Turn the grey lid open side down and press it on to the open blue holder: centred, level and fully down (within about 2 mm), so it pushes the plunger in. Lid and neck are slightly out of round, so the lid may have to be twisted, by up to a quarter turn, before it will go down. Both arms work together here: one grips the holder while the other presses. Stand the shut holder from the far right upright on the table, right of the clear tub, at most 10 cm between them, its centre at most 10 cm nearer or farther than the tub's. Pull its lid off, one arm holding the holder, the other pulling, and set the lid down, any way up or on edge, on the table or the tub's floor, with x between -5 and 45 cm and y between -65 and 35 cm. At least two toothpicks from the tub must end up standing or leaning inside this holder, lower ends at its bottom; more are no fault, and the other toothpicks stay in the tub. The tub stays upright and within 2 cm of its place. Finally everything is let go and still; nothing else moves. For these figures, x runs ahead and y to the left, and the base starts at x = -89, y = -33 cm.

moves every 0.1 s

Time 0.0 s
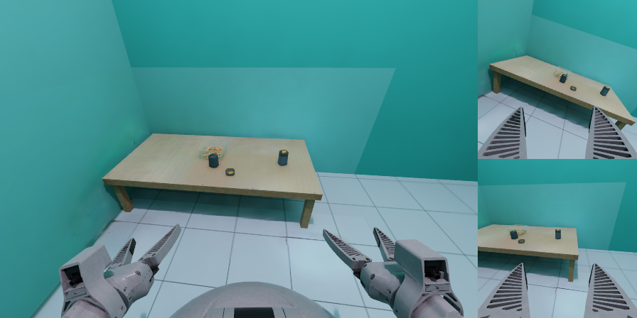C533 R568610333497534594600501502119e551563169 L441609331504534594594468508119e455562168 E500533

B504503495
B508506493
B512508491
B516510490
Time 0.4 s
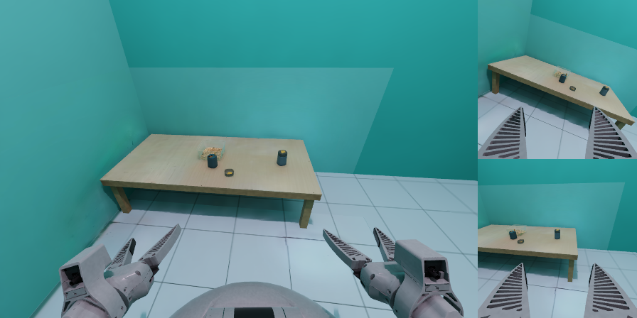C533 R573612330498534594600501502119e554565166 L445612329504534594594468507119e458565165 E500533

B517512489
B518512489
B518512489
B518512489
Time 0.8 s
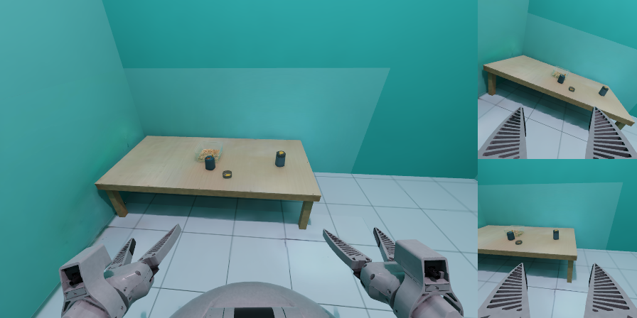C534 R570612331497534594600501503119e553565167 L443611329503534594594468508119e457564165 E500533

B518512489
B518513490
B518513490
B518513489
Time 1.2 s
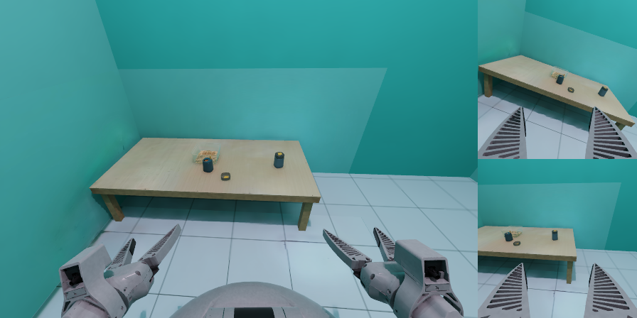C533 R572611331498534594600501501119e552564167 L444610331505534594594468507119e456563167 E500533

B518513489
B518512489
B518512489
B518512489
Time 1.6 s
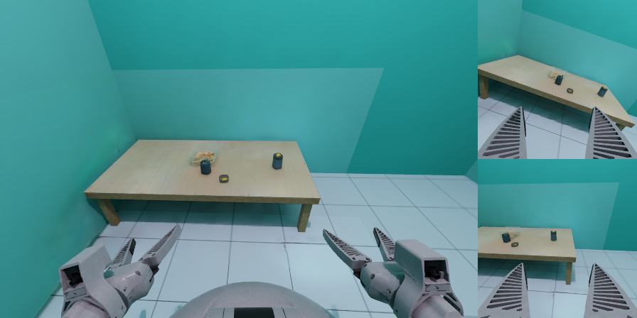C533 R571611332498534594600501502119e553564168 L444610331504534594594468507119e457563167 E500533

B518512490
B518513490
B518513490
B518513489
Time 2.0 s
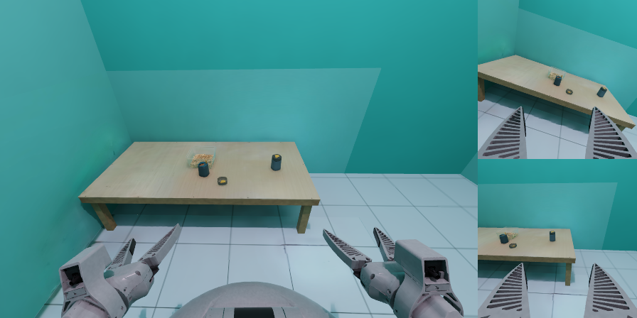C533 R572610332498534594600501502119e553563168 L444609331504534594594468507119e457562167 E500533

B518513489
B518513489
B518512489
B518512489
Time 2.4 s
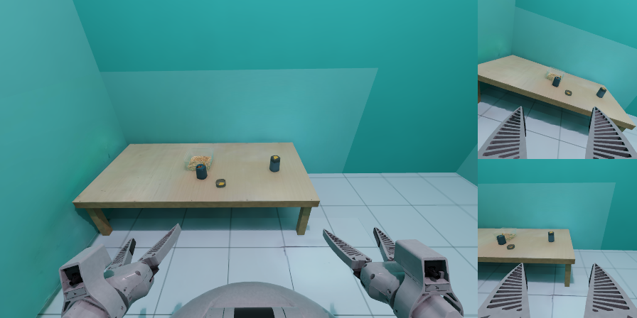C534 R573613331498534594600501501119e553566168 L445613332505534594594468507119e457566168 E500533

B518512489
B518512489
B518513489
B518513490
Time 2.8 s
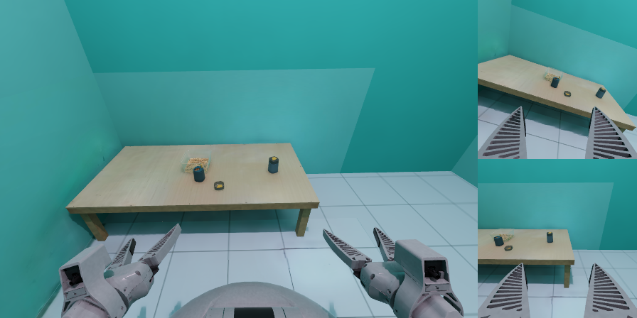C533 R569610331498534594600501501119e550564167 L442610331505534594594468507119e454563167 E500533

B518513490
B518513490
B518513489
B518513489
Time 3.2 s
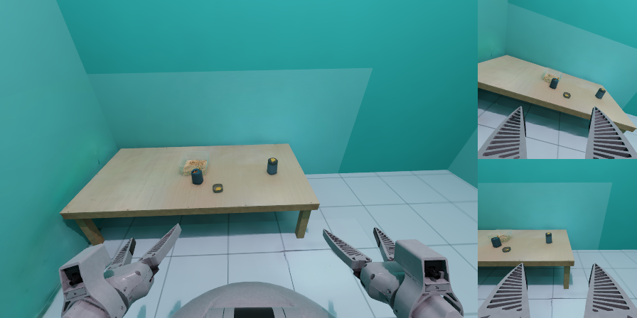C533 R574611332498534594600501502119e555564168 L446610331504534594594468507119e459563167 E500533

B517512489
B517512489
B517512489
B518513489
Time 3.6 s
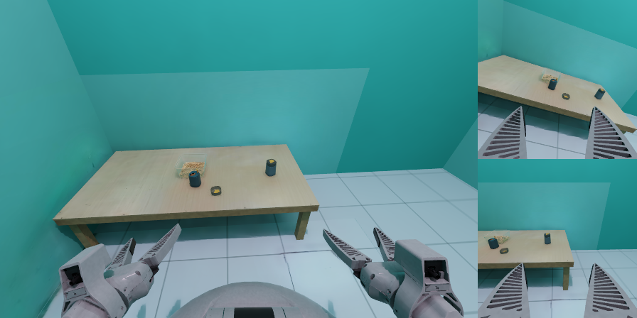C533 R573608332498534594600501502119e554561169 L446608332505534594594468507119e458561168 E500533

B518513489
B518513490
B518513490
B518513490
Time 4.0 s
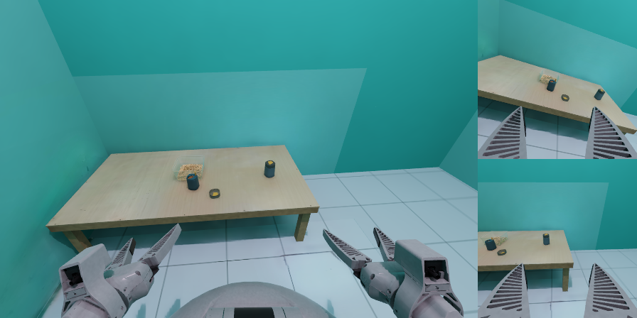C533 R569609334498534594600501501119e550562171 L442608334505534594594468507119e454561170 E500533

B518513489
B518512489
B518512489
B518512489
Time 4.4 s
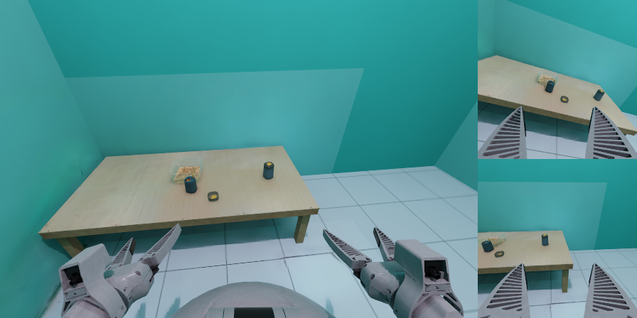C532 R569608330501534594600501499119e545562167 L442608333507534594594468504119e449561169 E500533

B517513489
B517513489
B517513489
B518513489
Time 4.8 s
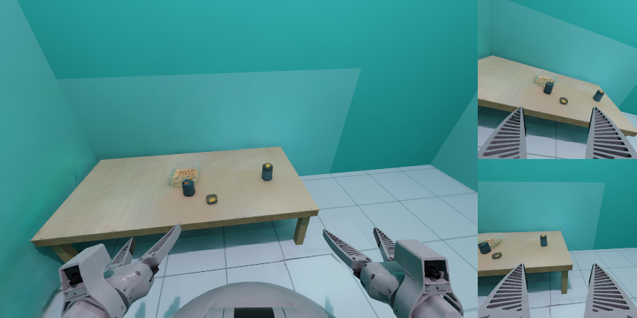C533 R571611329498534594600501502119e552564166 L443611328504534594594468508119e457564164 E500533

B518513490
B518513490
B518513489
B518513489
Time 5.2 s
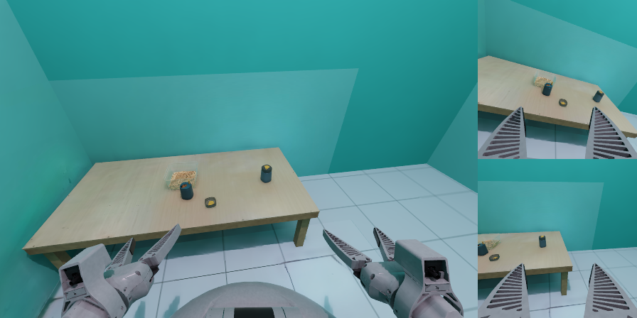C533 R571611333498534594600501502119e552564169 L444610333505534594594468507119e456563169 E500533

B518512489
B517512489
B517512490
B517513489
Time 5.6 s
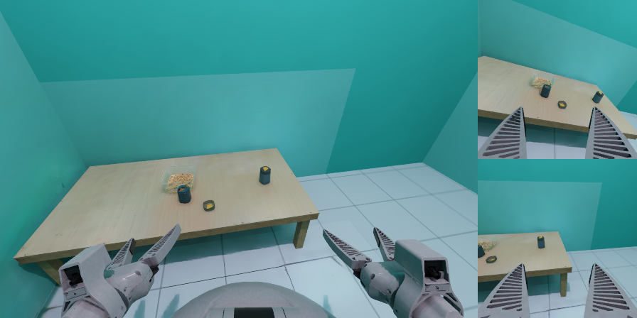C533 R569609328498534594600501501119e550563165 L442609328505534594594468507119e454562164 E500533

B517513490
B518513489
B518513489
B518513489
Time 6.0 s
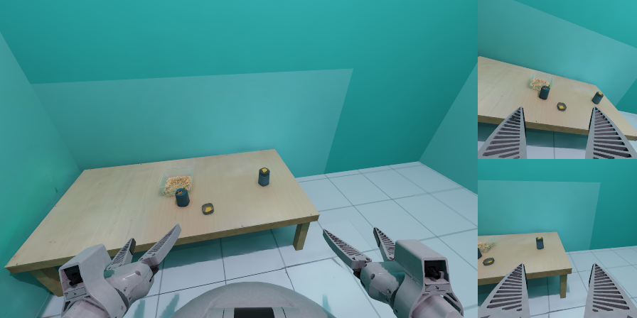C533 R570610332497534594600501503119e552563169 L442610331504534594594468508119e457563167 E500533

B518513489
B518513489
B517513489
B517513490
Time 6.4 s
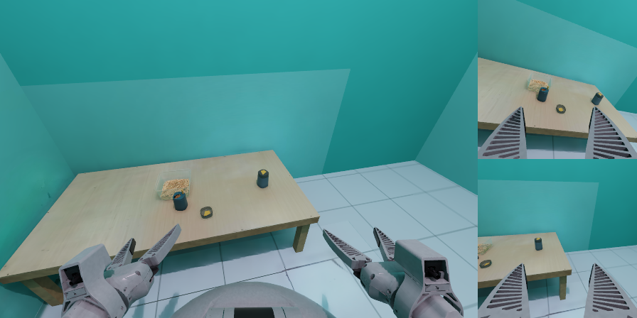C533 R571610331498534594600501502119e553563167 L444609330504534594594468507119e457562166 E500533

B517513489
B517512489
B518512489
B518512489
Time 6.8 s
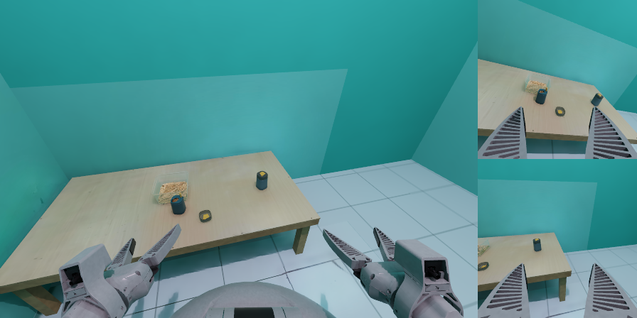C533 R571609333498534594600501501119e551562169 L443608333505534594594468507119e455561169 E500533

B518513489
B518513489
B517513490
B517513490
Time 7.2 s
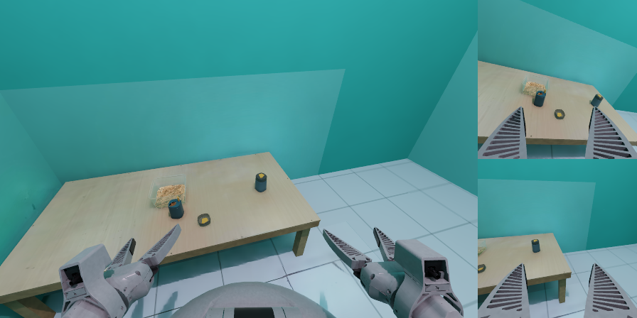C534 R570609331497534594600501502119e552562167 L443609330504534594594468508119e456562166 E500533

B517513490
B517513489
B517513489
B518513489
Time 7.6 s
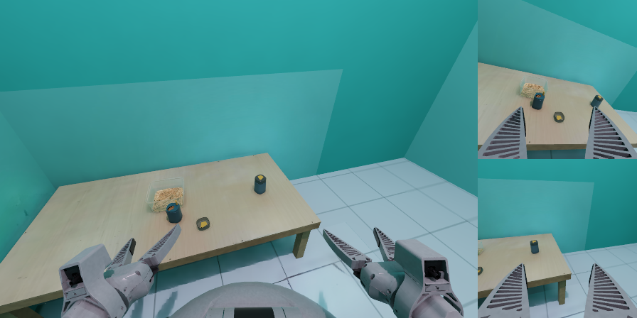C533 R570611332498534594600501501119e551564168 L443610332505534594594468507119e455563168 E500533

B518513489
B518513489
B518513489
B517513490
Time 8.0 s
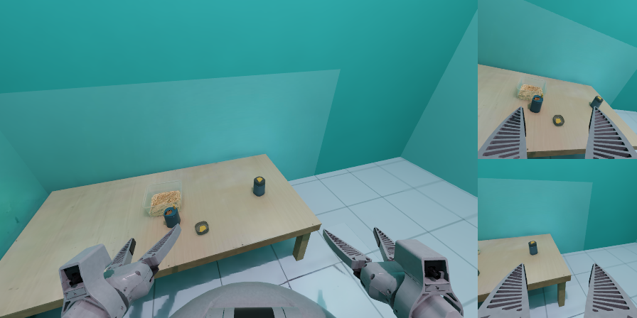C533 R572609331497534594600501503119e555563167 L445609329504534594594468508119e459562165 E500533

B517513490
B517513490
B517513489
B517513489
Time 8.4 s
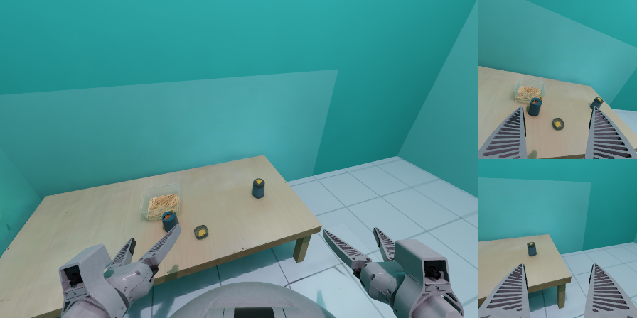C532 R571610333496534594600501503119e555563169 L444610331503534594594468509119e459563167 E500533

B517513489
B517512489
B517512489
B518512489
